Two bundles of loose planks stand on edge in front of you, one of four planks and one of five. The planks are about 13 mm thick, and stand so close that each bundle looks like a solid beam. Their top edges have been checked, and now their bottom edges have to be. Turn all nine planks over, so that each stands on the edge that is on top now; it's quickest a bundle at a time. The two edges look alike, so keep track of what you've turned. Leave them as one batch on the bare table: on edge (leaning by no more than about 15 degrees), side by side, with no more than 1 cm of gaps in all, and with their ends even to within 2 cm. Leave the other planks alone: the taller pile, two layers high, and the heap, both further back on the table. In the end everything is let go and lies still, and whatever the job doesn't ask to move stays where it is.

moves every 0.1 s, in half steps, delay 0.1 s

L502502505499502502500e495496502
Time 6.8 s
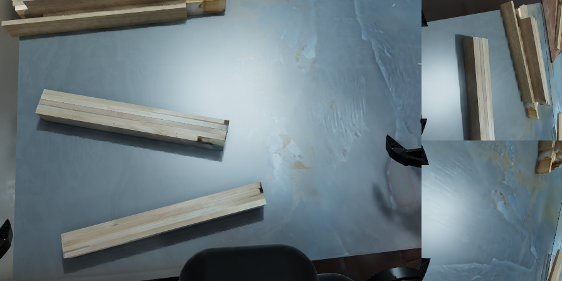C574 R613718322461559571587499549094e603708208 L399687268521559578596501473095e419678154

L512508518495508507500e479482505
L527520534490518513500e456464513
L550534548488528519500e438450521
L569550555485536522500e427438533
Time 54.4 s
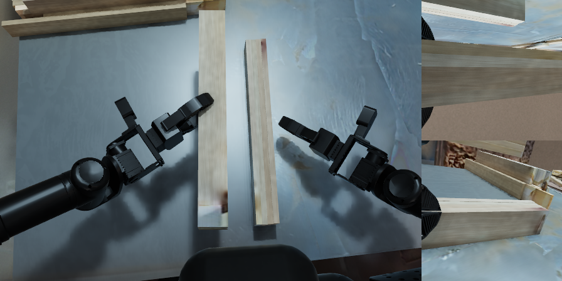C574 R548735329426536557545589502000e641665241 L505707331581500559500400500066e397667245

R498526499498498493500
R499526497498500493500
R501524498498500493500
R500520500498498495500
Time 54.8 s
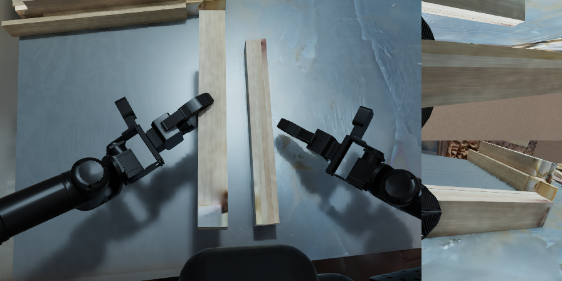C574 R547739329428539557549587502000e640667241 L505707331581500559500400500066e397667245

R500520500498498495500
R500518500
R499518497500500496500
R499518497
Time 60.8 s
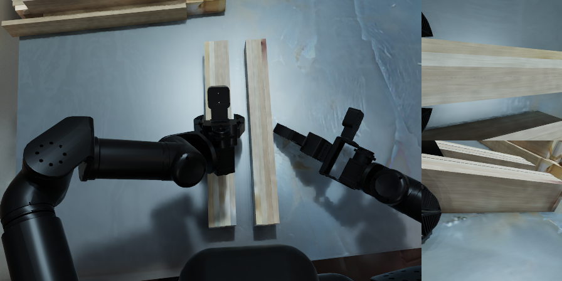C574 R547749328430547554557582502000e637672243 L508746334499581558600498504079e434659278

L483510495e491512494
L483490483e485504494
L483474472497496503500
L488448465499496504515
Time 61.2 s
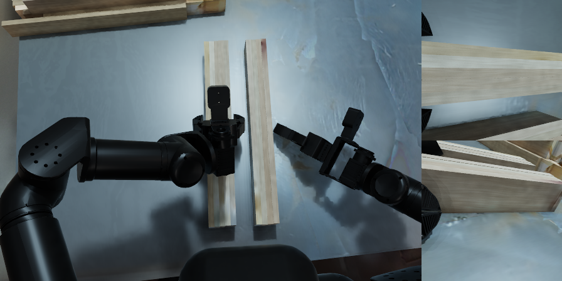C574 R547749328430547554557582502000e637672243 L508743333499581558600499504080e433658277

L486434460499496504515
L490430455499498502512
L488430454499498504505
L488444459e490448503
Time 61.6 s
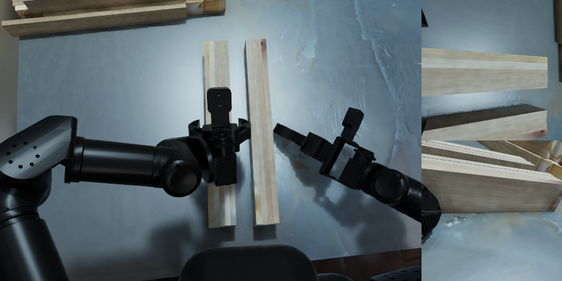C574 R547749328430547554557582502000e637672243 L508726324498582558600499504095e428650277

L488454470e497444503
L485482483
L484504492
L481516493496496505500
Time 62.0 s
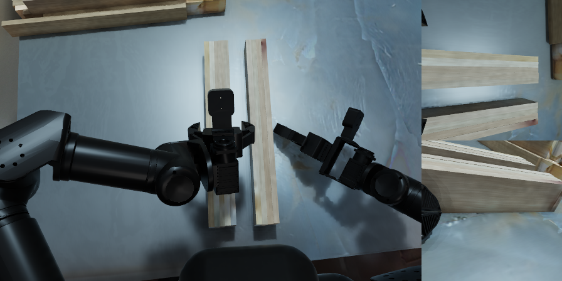C574 R547749328430547554557582502000e637672243 L508718321499581559600498504095e428644277

L483516495496496505500
L482514497
L482514497
L486512497
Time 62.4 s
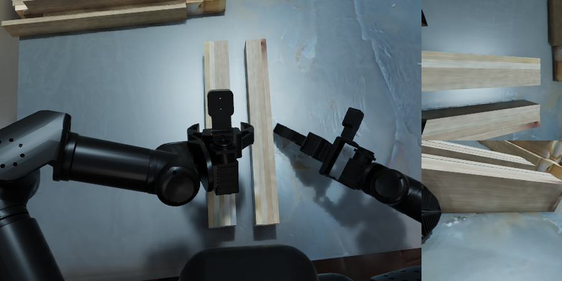C574 R547749328430547554557582502000e637672243 L508719320498582558600499504095e428644277

L492508499
L496504500
hold
hold
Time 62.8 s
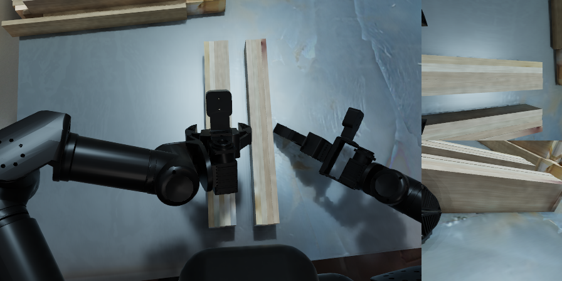C574 R547749328430547554557582502000e637672243 L506720320497582557600500505095e427644277

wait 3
R488500497
R477502497
R467500496
R477498497
R472496495
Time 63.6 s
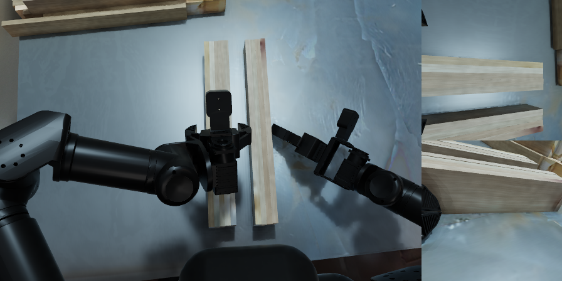C574 R543750328431547555558582502000e636675243 L506720320497582557600500505095e427644277

R468496494
R461496491
R469498492
R469498492
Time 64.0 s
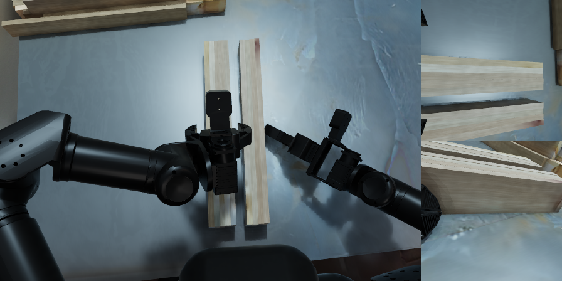C574 R539750328431547555558582502000e634677243 L506720320497582557600500505095e427644277

R466498493
R463498490
R468498489
R471498493
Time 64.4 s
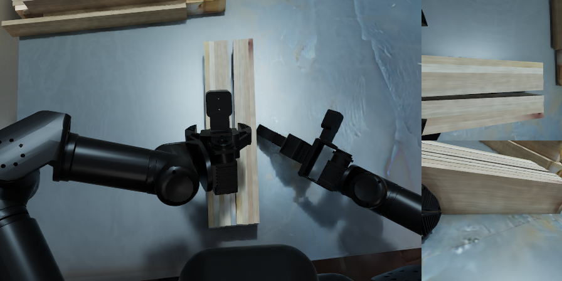C574 R534750328431547555558582502000e632680244 L506720320497582557600500505095e427644277

R472498493
R473498492
R480498492
R483498489
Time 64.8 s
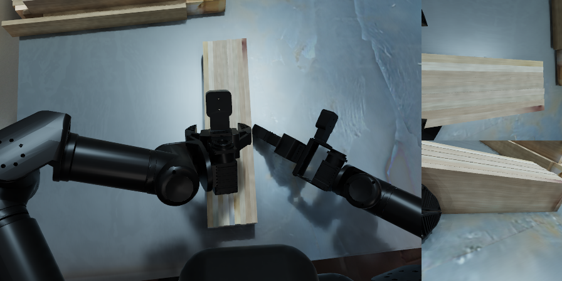C574 R531750328432547556558582502000e631681244 L506720320497582557600500505095e427644277

R512478492
R538458491
R566434502500500500540
R575420506500500500540
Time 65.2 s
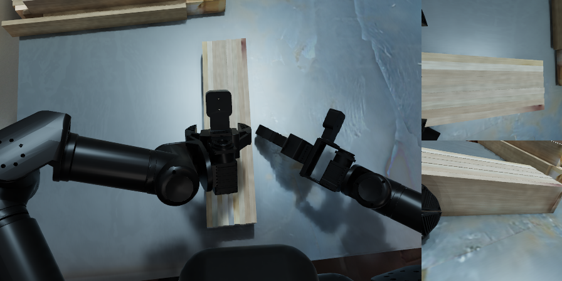C574 R536745327431547554557582502003e635674243 L506720320497582557600500505095e427644277

R575412506503500499540
R574412503503500499540
R559424502502500501540
R549438502502500501540
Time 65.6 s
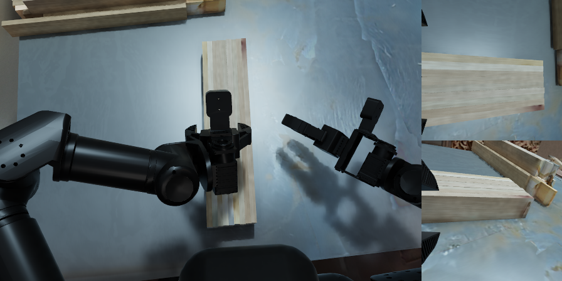C574 R552729328431547555557582502054e643654241 L506720320497582557600500505095e427644277

R523464501500498500534
R506486502500498500521
R497496501500500500511
R499496502
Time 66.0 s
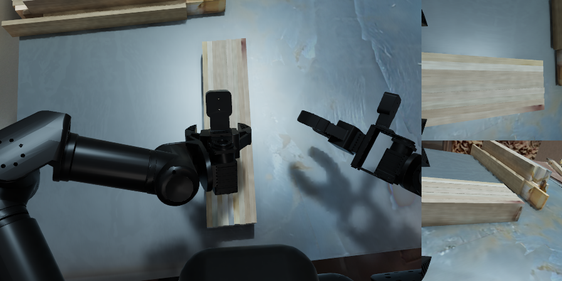C574 R557723327431547554558582502093e645646240 L506720320497582557600500505095e427644277

R499496502
R499496502
hold
hold
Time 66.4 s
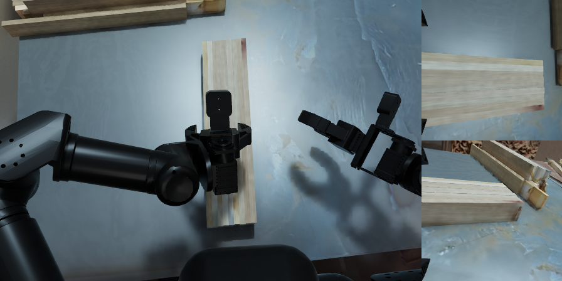C574 R557723328431547554558582502095e645646240 L506720320497582557600500505095e427644277

hold
hold
hold
hold
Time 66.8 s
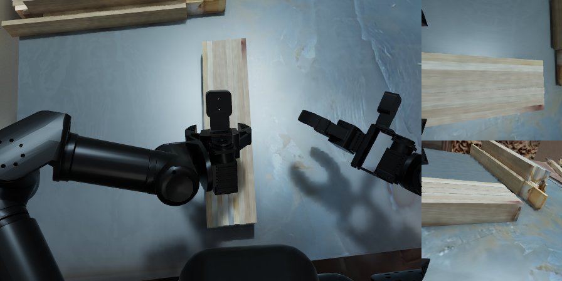C574 R557723328431547555558582502095e645645240 L506720320497582557600500505095e427644277

hold
hold
hold
hold
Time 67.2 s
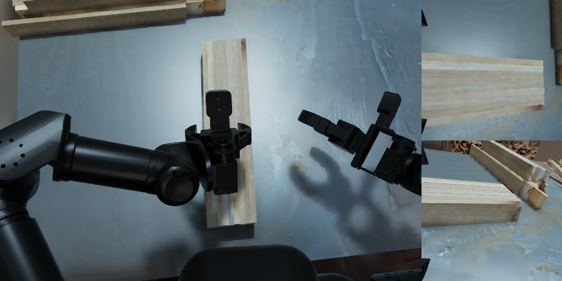C574 R557722328431547555558582502095e645645240 L506720320497582557600500505095e427644277

hold
hold
hold
hold
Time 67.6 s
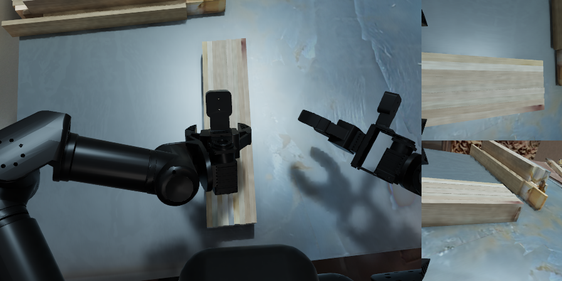C574 R557722328431547555558582502095e645645240 L506720320497582557600500505095e427644277

done
